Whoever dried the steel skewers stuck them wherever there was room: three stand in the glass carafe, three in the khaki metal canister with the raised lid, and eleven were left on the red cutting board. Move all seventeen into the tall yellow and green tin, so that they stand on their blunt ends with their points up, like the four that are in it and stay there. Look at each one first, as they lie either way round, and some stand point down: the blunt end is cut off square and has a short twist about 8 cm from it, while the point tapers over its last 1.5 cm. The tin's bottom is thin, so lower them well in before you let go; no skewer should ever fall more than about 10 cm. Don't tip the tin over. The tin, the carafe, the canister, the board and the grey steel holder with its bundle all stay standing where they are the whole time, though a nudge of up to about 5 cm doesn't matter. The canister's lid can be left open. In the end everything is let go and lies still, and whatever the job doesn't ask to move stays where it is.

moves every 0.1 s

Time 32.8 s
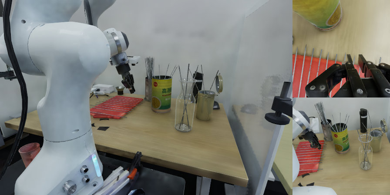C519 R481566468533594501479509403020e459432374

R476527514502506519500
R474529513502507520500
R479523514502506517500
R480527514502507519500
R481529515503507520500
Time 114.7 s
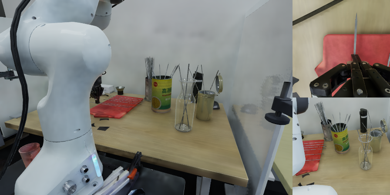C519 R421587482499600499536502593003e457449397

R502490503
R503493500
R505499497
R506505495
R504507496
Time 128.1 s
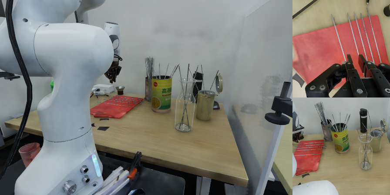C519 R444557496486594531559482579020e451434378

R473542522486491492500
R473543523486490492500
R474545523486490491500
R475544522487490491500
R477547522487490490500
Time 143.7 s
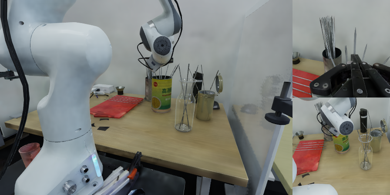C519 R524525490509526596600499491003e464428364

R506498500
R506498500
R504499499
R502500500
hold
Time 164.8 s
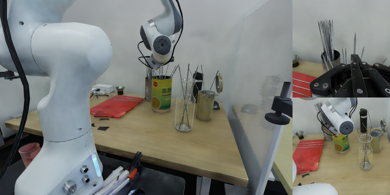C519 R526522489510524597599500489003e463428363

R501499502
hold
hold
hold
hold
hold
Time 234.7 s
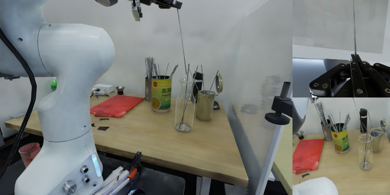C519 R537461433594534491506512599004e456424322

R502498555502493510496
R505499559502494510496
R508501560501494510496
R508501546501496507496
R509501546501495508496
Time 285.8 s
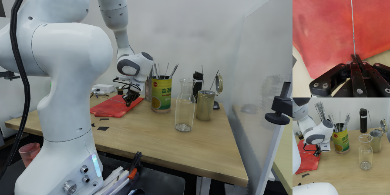C519 R470590476463587533568501573004e461444391

R504511498
R504509498
R504506498
R504503498
R504501498
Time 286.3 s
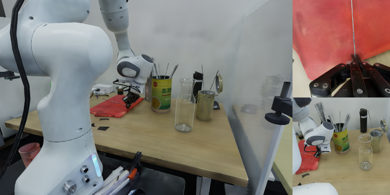C519 R470593477463587533568501573004e462446393

R504500497
R503500497
R502500497
R501500496
R500500496
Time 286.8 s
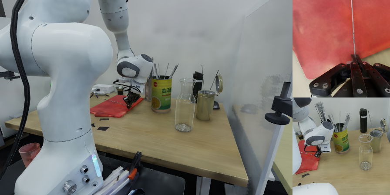C519 R472593477465588533569500573004e462446393

R499500496
R499500497
R499499498
R499498499
R499498499
R499498499
R500498499
R500498500
R500498500
R500498500
R500498500
hold
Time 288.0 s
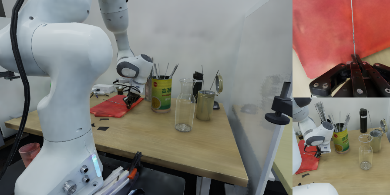C519 R471593476465588533569500572004e462445392

hold
hold
hold
R500500499500500500516
R500500500500500500516
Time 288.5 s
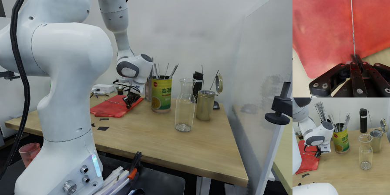C519 R471593476465588533569500572005e462445392

R500495500500500500515
R500491500500500500506
R490484508498499497500
R481479516495499495500
R475479520494499493500
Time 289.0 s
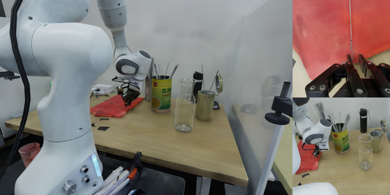C519 R469588478466589531569501572020e460444391

R469484527493499492500
R468491531493500491500
R470497534492500490500
R471503537492500490500
R472508539492500489500
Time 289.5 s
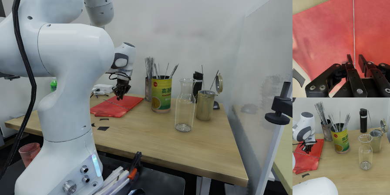C519 R455582488476594523569500573020e449443391

R472512540491500490500
R471514540491500490500
R471514541490499490500
R472514542490499490500
R472513543490499489500
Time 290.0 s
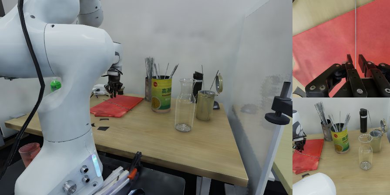C519 R442583499485598513569501572020e439450397

R472513542491499489500
R474513540491499489500
R481513533493499491500
R487518528494498492500
R492521523495498492500
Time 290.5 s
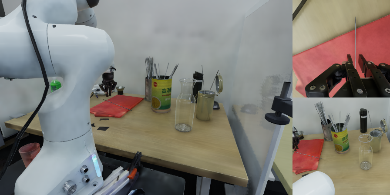C519 R433584509492600505570501572020e432460403

R494523520496498493500
R494521517496498494500
R494519515497498494500
R495517513497498494500
R495515511497498495500
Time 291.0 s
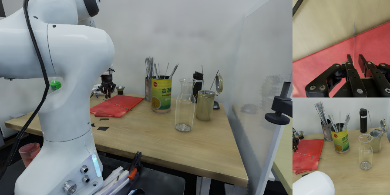C519 R431589513496600503570501571020e431466406

R495514510497498495500
R495514510497498495500
R496513509497498495500
R498511507497497495500
R499510505498497496500
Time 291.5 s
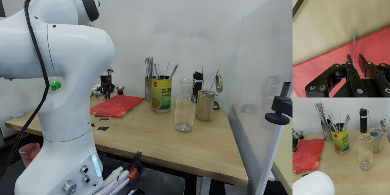C519 R429591515497600501570501571020e430470408

R500508504498497496500
R500508503498498496500
R500507503498498496500
R499507503499498497500
R498505503
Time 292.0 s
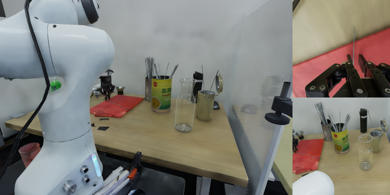C519 R429592515499600500569500572020e429472409

R499503502
hold
R501498500
R501498499
R501498499
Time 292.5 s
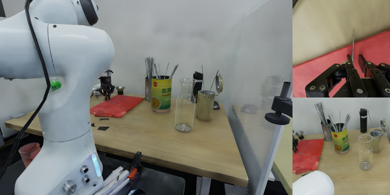C519 R429593516501600500569500573020e428474409

R500499498
R500499498
R500499498
R500499498
R500499498
R500499498
R500502498500499501500
R500505498500498501500
R499506498
R499508498
R498509499
R498510500
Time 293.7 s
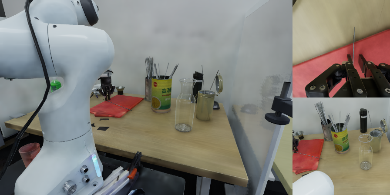C519 R429594516500600499569500573020e428474409

R499511501
R499509501
R499508502
R499506503
R499506503
R499505503
R499505503
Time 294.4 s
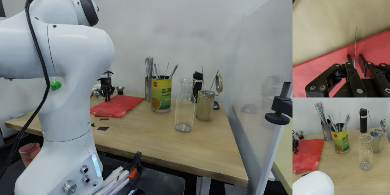C519 R429595515500600499568501573020e428475410

R499505504
R500504503
R500503502
R500502502
R500502501
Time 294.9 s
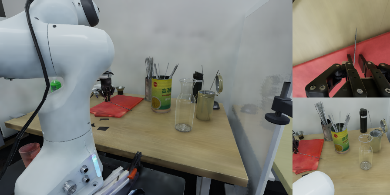C519 R429596516500600500567500574020e429475410

hold
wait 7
R500502500500500499480
R500502500500500499480
R499502499499500500483
R500502499499500500492
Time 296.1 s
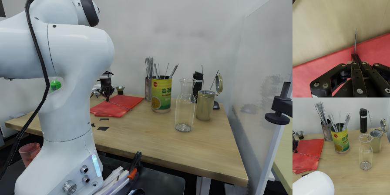C519 R429596516500600500567500574002e429475410

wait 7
R501494499
R501486499
R501470499
R501454499
R501455499
R501461496
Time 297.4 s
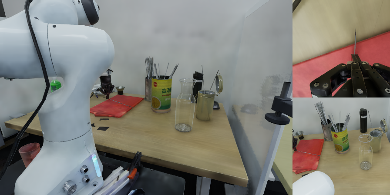C519 R429590518500600502566499575002e429473409

R501471494
R502480492
R502485491
R502485491
R502485493
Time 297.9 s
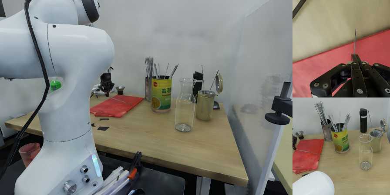C519 R429587517500600500566500575002e430471408

R501488494
R500493495
R499498496
R499502497
R499503499
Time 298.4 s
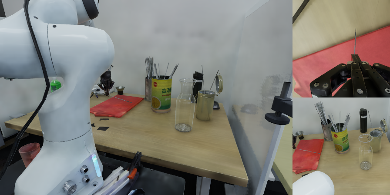C519 R429584515499600499567501574002e430468407

R500502500
R500501502
R501500503
R501500503
R500500503
R500500503
R499500503
R499500503
R499501503
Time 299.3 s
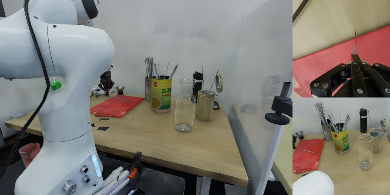C519 R429584515500600499567501574002e429468407

R499501502
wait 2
R507479505505503502498
R515456508511506504498
R523436508514509506498
R527423503515511508498
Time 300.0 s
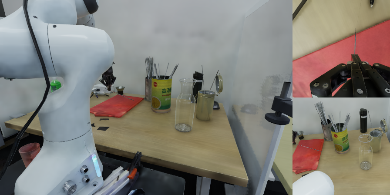C519 R434574522500599511570492571002e431463404

R527419498515512510498
R526421496515512511498
R525424494516512511498
R525427495516511511498
R527429494516512510498
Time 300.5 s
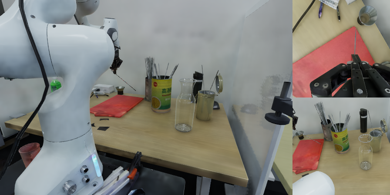C519 R445543526494594534580485558002e438446392

R529430493516512510498
R533431492517512511498
R535432490517512511498
R540434488517512511498
R542436486518511510498
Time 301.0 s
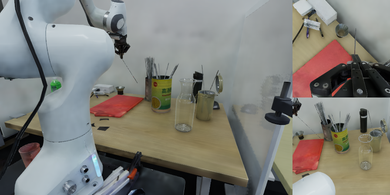C519 R459517527492582556590482540002e445435379

R546438483518510510498
R548441481519510509498
R550444478519510509498
R551447477519510509498
R553451474518510509498
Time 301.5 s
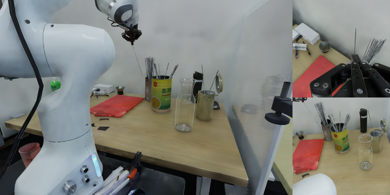C519 R479494522494565576597484521002e451428367

R555453473518510508498
R550461474516509507498
R544467476514507506498
R538472478512506505498
R526480484509504503498
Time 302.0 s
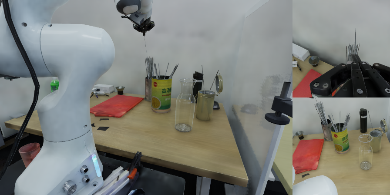C519 R498480514499549587599490507002e455426358

R527482484509504503498
R530482483509505503498
R537480481511506504498
R531483484509504503498
R532482483510504503498
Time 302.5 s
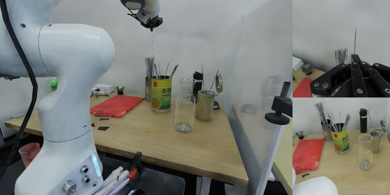C519 R510475509505539592600493498002e457425355

R533482483511504504498
R536481482513504505498
R529484486510503503498
R525497485509502502498
R521511484508501502498
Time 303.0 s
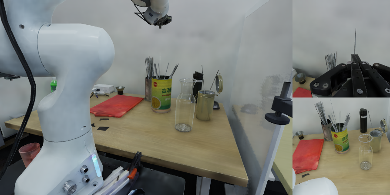C519 R522473503510530595599498490002e458424352

R518521483508500502498
R513530484506500501498
R508535487505499501498
R502538490504499500498
R501529494503499500498
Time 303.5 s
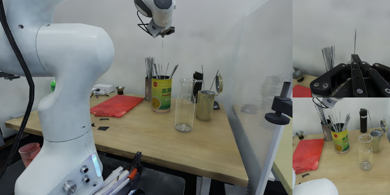C519 R526485497511527596599501489002e460424351

R502531495503499499498
R503532495503499499498
R504538494504500499498
R505530495503500499498
R505531495503500499498
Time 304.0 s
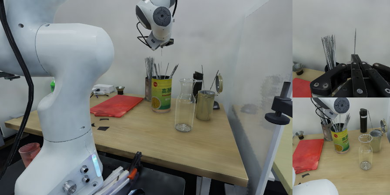C519 R524501493510528596599501490002e460425355

R506532495504500499498
R506535495504500499498
R507530496504501499498
R507527497503501499498
R507521498503501498498
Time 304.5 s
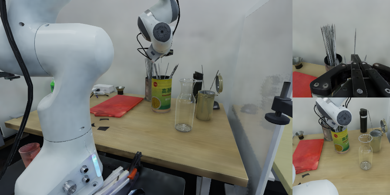C519 R524515491509528596600501490002e461426359

R507517498504501498498
R508514499504501498498
R509511499504501499498
R509508500504501499498
R509505500504501498498
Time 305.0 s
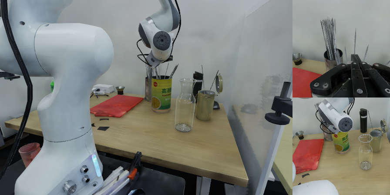C519 R523522490508528596600501491002e462427362

R508504500504501498498
R508504500504502498498
R509504500504502499498
R509502501504502499498
R509499502504501498498
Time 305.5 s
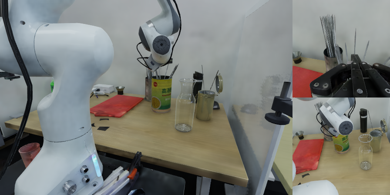C519 R523526489509528596600501491002e462428364

R509496502504501498498
R509494502504501498498
R509494502503502498498
R509494502503502499498
R508495502503501499498
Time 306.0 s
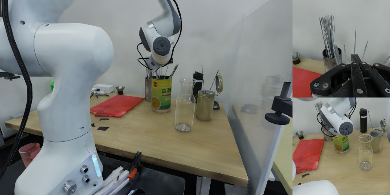C519 R524525489509526596600501490002e462428364

R506496502
R504498502
R501500502
R500500502
R500500502
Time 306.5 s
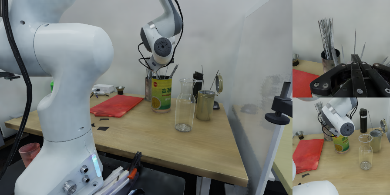C519 R526524489510524597599500490002e463428364

hold
hold
hold
hold
hold
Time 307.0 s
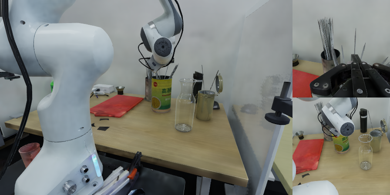C519 R526524489510524597599500490002e463428364

hold
hold
hold
hold
R498500500500500500540
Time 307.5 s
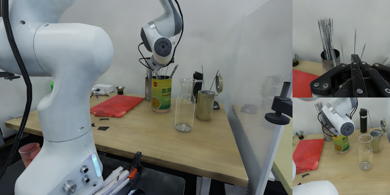C519 R526524489510524597599500490004e463428364

R498500499500500500540
R497496486498500500540
R496491473497501500540
R496486459493501501538
R496480448489501501529
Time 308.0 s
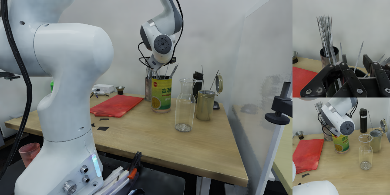C519 R526524485511529595599499489044e462427361

R495475441487502502521
R494477451490502502512
R499476453491502502500
R503479454489501503500
R508479452487501503500
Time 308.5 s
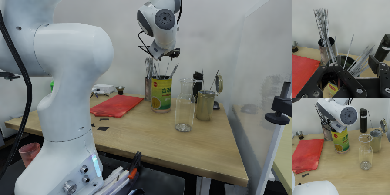C519 R529517471513543589599498486060e461424345

R507481461490501503500
R516484467490502502500
R525489470488502502500
R535492472485503503500
R529495477488503502500
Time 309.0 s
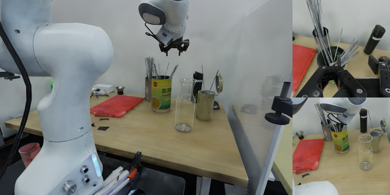C519 R538511461513557581599497486060e460423337

R533498485487504502500
R537501493484504502500
R536503498484504502500
R540508506483504503500
R543514510482504503500
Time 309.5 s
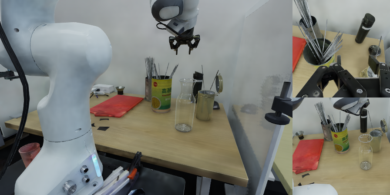C519 R550510458515571569598496483060e461424342

R548516513481504503500
R538514511486504502500
R539515514487503502500
R539515516486503502500
R544515517484503502500
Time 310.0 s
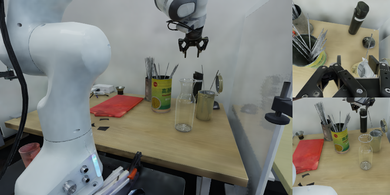C519 R563515463515582555598495480060e467427357

R540513514487503501500
R541518515486503501500
R541522516485503501500
R542524517483503502500
R537521514486503501500
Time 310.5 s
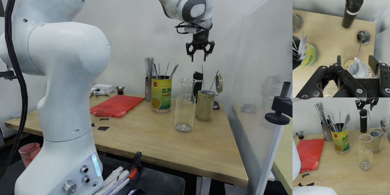C519 R575521469515590541598494479060e473434372

R530523512489503500500
R523523509492502500500
R516522506493502500500
R513518503494502500500
R511514501495501500500
